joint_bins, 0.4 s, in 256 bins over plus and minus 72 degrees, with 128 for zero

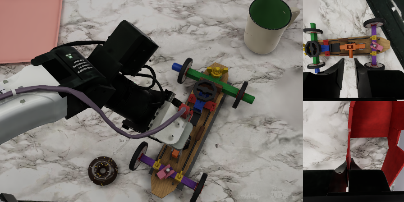R joints -17 124 94 -41 -2 -6, 431 -448 35, 31 -7 -95, -21 -98 0, 3. L joints -46 87 65 -41 39 68, 194 3 150, -19 -70 -69, -87 44 -21, 23. Camera 1 -1 697, 41 6 -91, 4 -100 -5

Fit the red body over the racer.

128 128 129 127 128 128 0 128 128 128 128 128 128 66
